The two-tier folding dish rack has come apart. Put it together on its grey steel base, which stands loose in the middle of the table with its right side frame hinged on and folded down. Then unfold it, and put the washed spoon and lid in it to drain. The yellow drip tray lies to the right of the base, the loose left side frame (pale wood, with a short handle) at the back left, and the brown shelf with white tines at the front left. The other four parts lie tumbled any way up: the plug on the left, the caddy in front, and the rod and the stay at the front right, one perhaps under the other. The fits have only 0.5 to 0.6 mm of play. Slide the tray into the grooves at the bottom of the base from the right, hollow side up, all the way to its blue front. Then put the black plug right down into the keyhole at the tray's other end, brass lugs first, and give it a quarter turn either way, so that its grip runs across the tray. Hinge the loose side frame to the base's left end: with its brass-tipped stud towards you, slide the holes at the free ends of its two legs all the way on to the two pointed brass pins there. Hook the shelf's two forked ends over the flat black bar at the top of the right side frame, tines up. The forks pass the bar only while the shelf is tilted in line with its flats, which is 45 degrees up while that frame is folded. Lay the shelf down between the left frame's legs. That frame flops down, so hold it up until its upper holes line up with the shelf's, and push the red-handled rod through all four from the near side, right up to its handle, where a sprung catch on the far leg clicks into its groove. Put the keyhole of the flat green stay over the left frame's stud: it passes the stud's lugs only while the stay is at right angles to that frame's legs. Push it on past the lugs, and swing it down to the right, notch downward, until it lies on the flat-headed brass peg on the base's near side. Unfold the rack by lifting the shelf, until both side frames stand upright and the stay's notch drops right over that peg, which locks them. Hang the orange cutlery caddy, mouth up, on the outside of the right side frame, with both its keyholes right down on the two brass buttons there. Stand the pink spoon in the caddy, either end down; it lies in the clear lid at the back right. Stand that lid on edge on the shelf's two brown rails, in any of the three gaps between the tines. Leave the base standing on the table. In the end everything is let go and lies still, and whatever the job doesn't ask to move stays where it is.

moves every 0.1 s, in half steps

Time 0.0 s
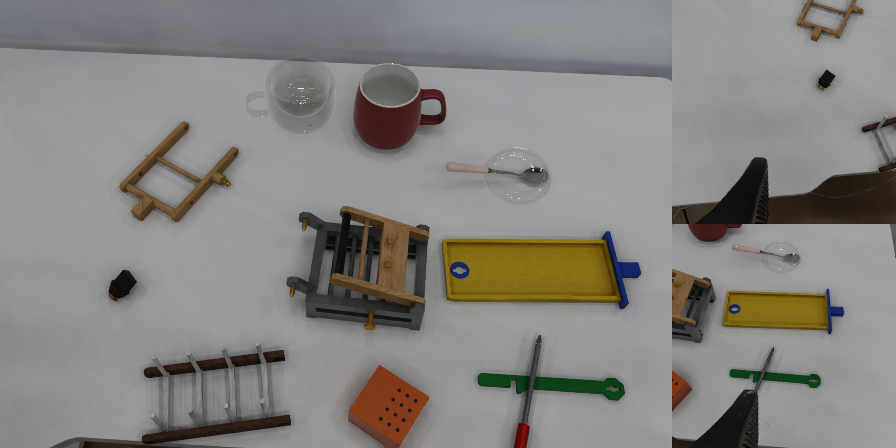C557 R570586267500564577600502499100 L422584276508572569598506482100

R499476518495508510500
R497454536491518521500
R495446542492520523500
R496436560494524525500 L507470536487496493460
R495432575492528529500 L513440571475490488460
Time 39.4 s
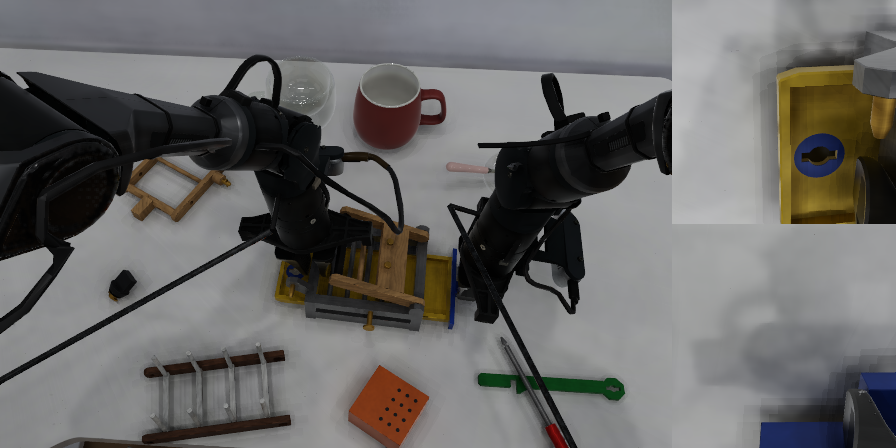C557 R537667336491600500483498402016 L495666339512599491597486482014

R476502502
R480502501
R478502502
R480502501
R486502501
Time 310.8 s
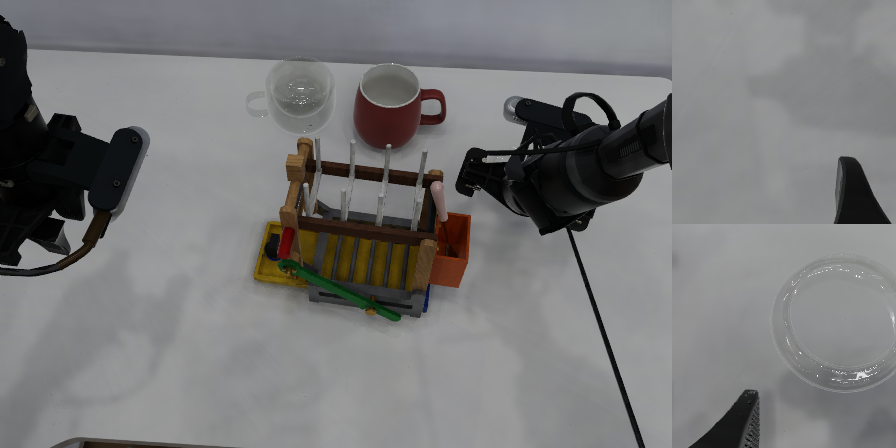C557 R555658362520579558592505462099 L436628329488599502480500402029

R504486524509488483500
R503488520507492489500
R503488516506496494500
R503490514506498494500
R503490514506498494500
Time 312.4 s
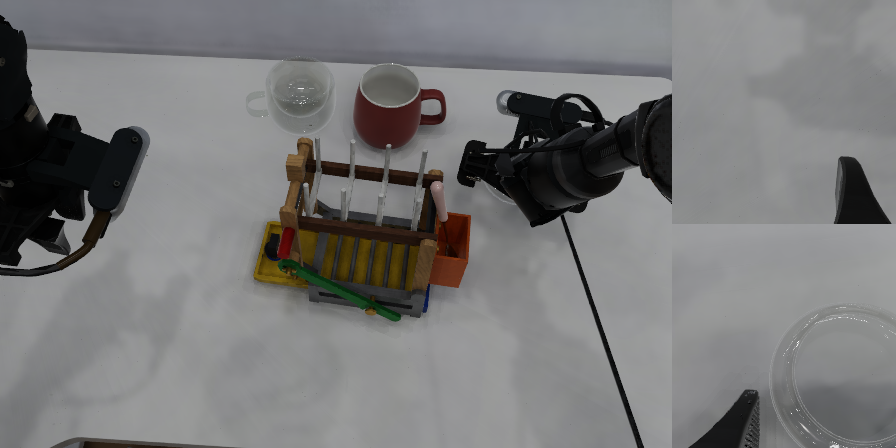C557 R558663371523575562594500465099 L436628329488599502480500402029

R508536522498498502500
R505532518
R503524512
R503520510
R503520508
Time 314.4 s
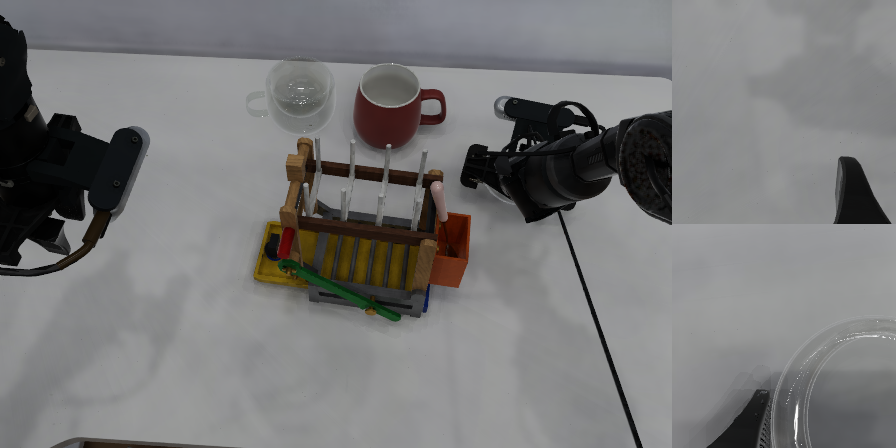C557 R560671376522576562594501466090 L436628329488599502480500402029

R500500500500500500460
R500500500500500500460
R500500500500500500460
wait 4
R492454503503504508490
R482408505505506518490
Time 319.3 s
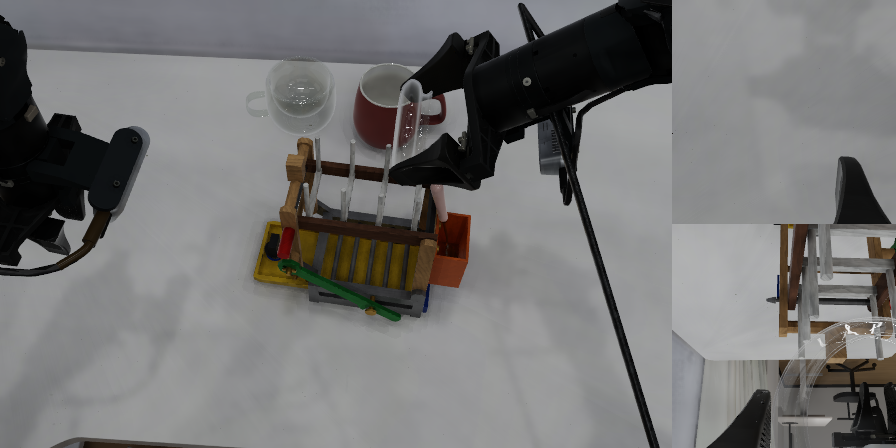C557 R516607346427567512482498402090 L436628329488599502480500402029

R497520492
R498514494
R500508494
R500504496
hold
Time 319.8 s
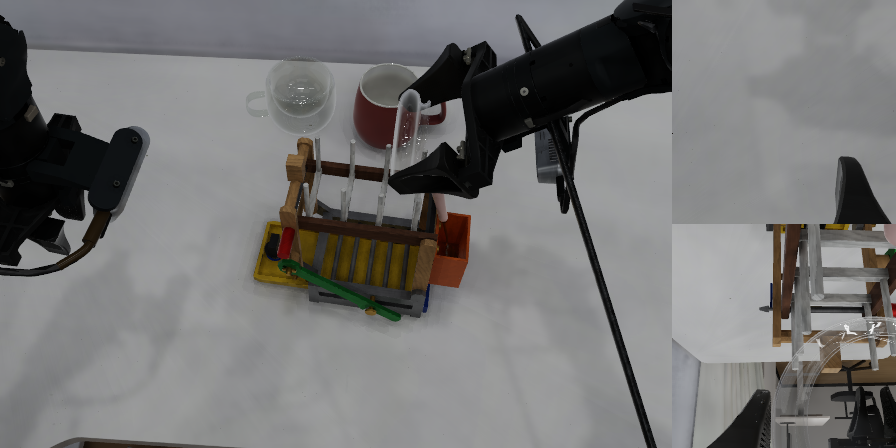C557 R515609345427567511483497402090 L436628329488599502480500402029

hold
hold
hold
hold
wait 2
R500516500500500502490
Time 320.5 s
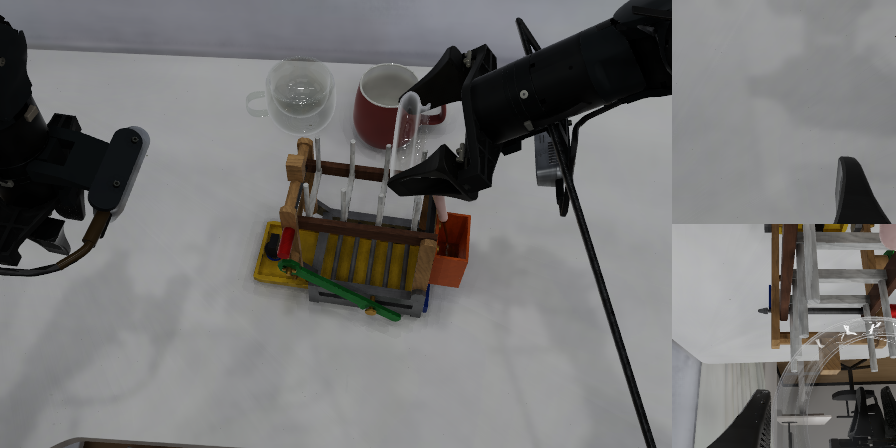C557 R515610344426567511482496402090 L436628329488599502480500402029

R500532498500500504490
R500548496
R498552498
R498538498
R498532498
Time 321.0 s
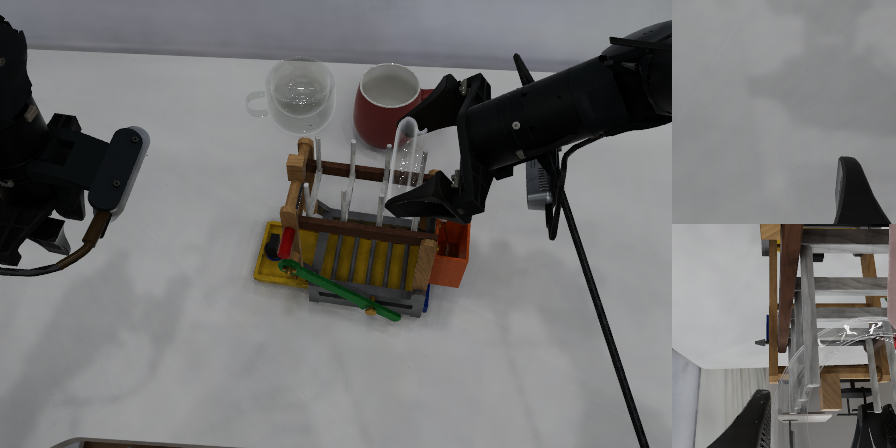C557 R515618344425566511482496402090 L436628329488599502480500402029

R496528498
R496526498
R496524498
R496520496
R496520496
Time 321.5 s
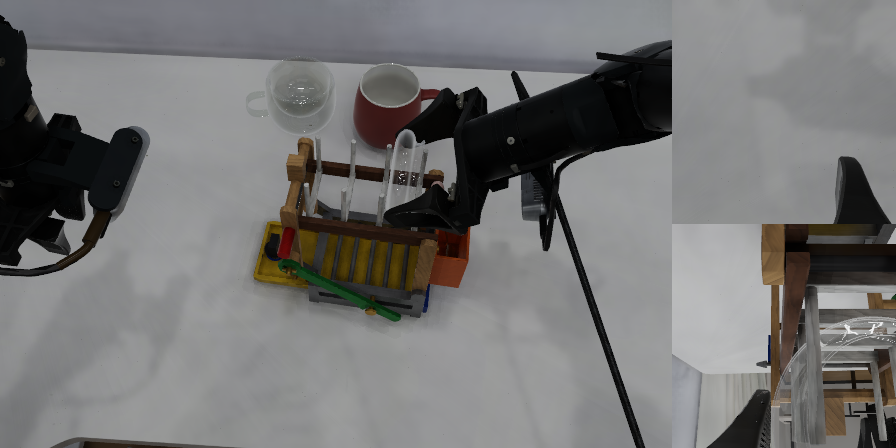C557 R516622344425566512481496402090 L436628329488599502480500402029

R496520496
R494520496
R496514496
R496508496
R496504494
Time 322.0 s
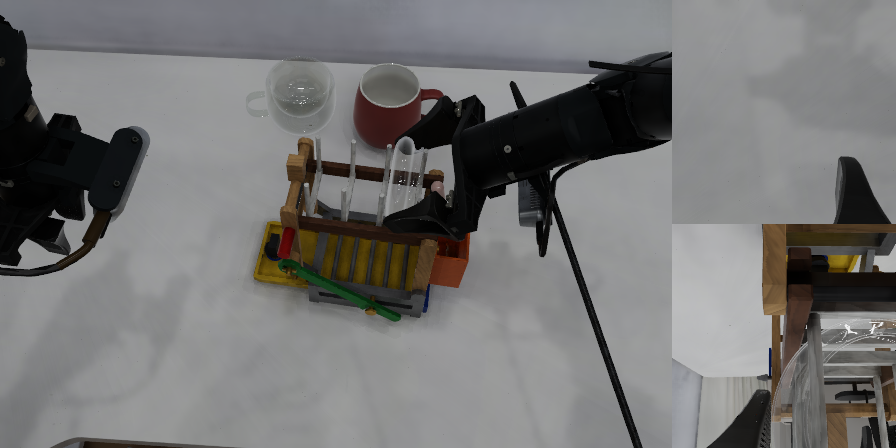C557 R516625344425566512481496402090 L436628329488599502480500402029

R496504494
R496504494
R498502496
R498502496
R498502498498498500514
R498502498498498500510
R498502498498498500508
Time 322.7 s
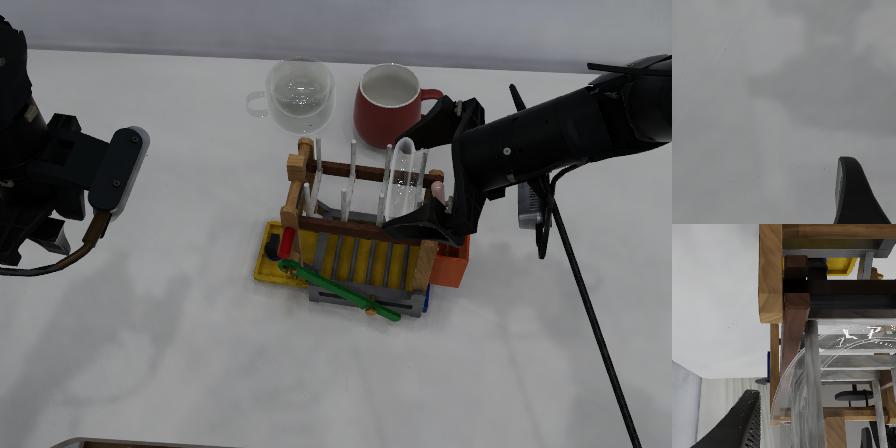C557 R516625344425566511481496402098 L436628329488599502480500402029

hold
R498496500
R498496500
R528474496
R557450490
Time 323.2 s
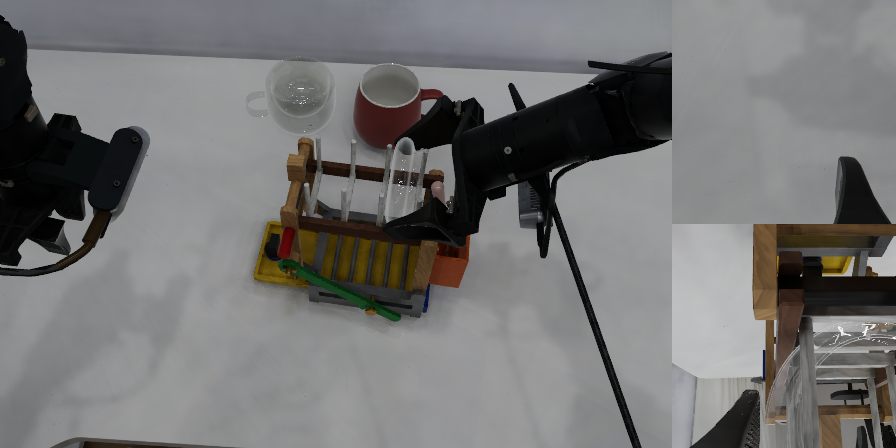C557 R517624343425565510483495402099 L436628329488599502480500402029

R583434488
R597430485
R595446481
R589460480
R583470478
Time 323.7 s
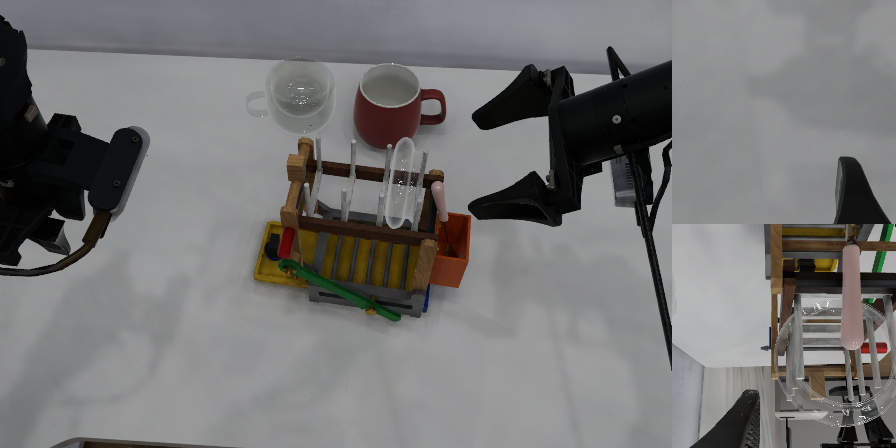C557 R535613341425565510483495402099 L436628329488599502480500402029

R559480484
R549482484
R545484487502500498500
R543484489
R539488491
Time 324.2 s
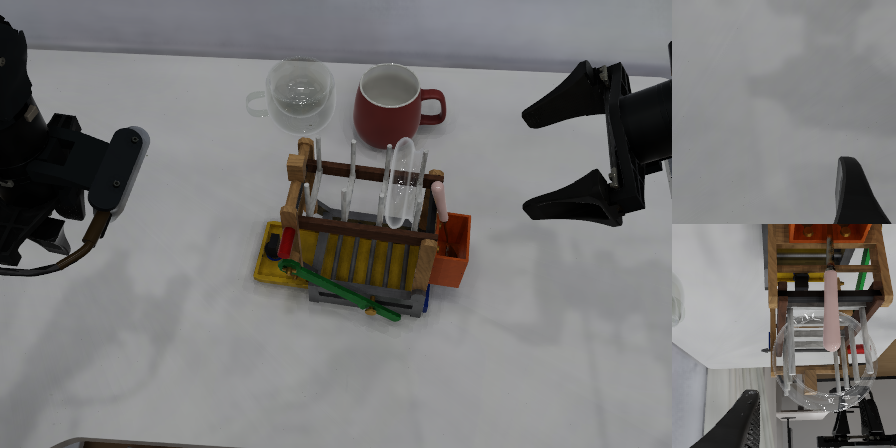C557 R545610339425566510482494402099 L436628329488599502480500402029

R533490492
R528490494
R524488496
R522488496
R522486498
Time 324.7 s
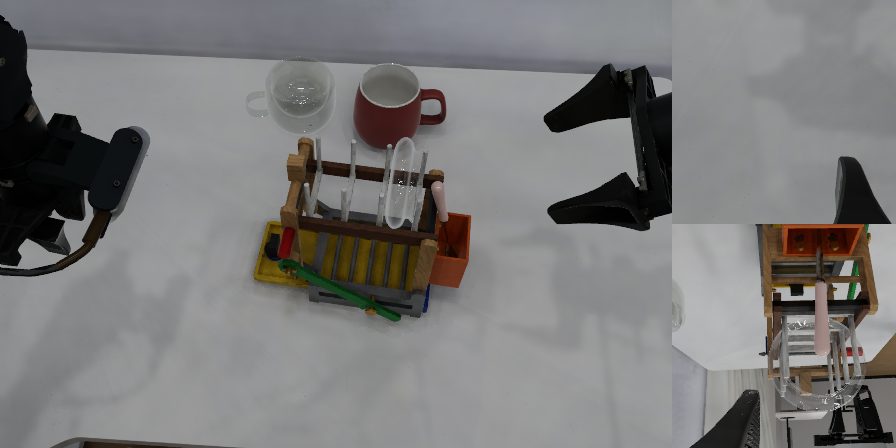C557 R549609338425565509482493402099 L436628329488599502480500402029

R524486498
R518488501
R512490501
R508490501
R506492502
R506492502
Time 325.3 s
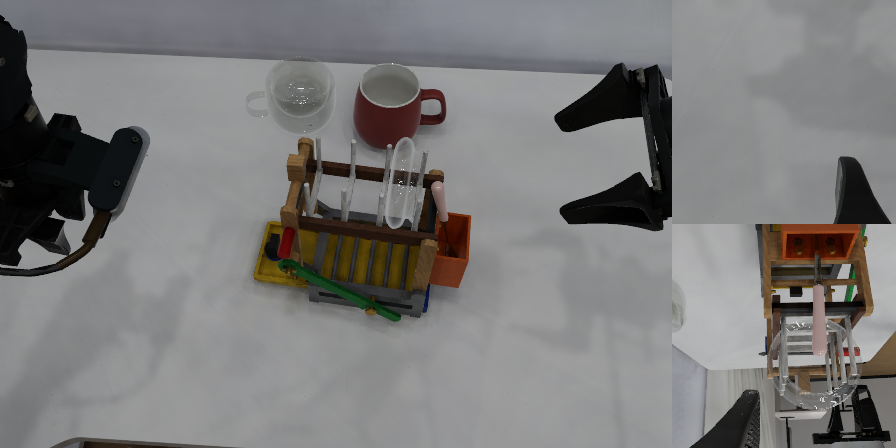C557 R551609337425565509483494402099 L436628329488599502480500402029

R506492504
R504494502
R504496502
hold
hold
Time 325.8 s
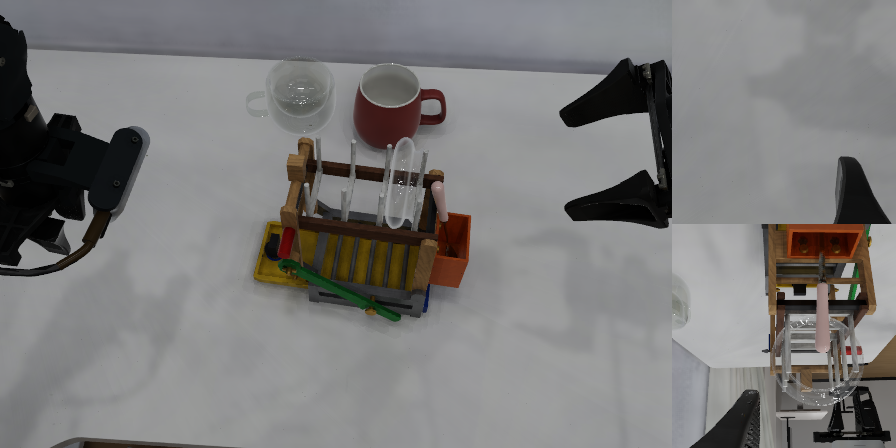C557 R552608338425566510482496402099 L436628329488599502480500402029

hold
hold
hold
hold
hold
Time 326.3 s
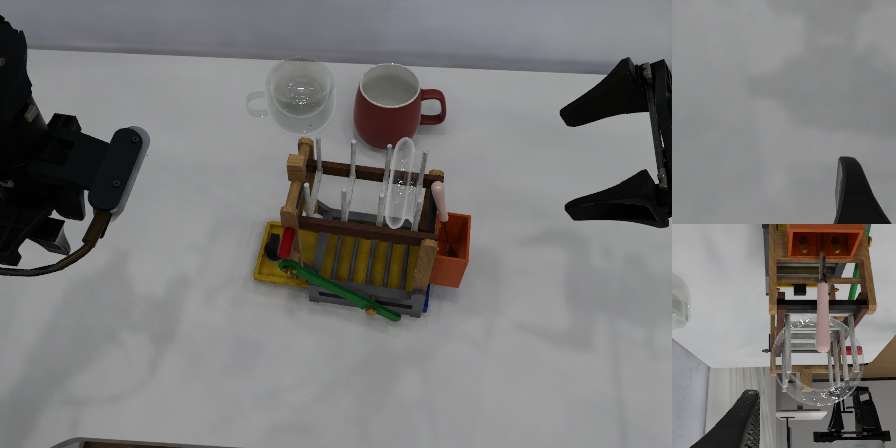C557 R552608338425566510482496402099 L436628329488599502480500402029

hold
hold
hold
hold
hold
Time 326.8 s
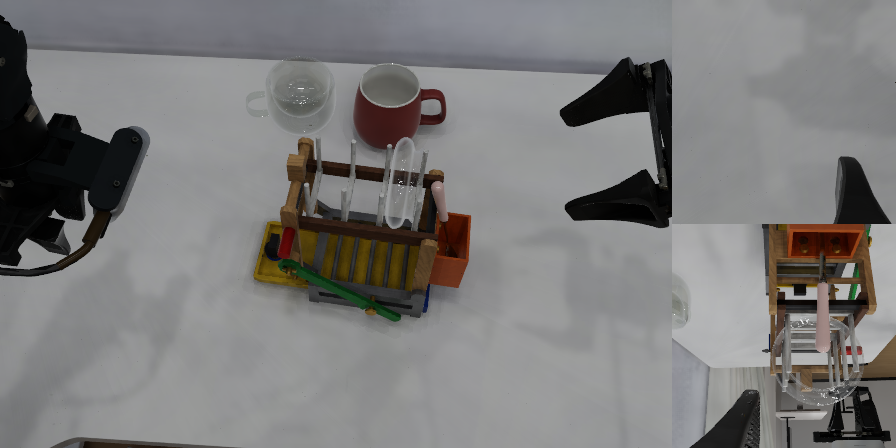C557 R552608338425566510482496402099 L436628329488599502480500402029

done
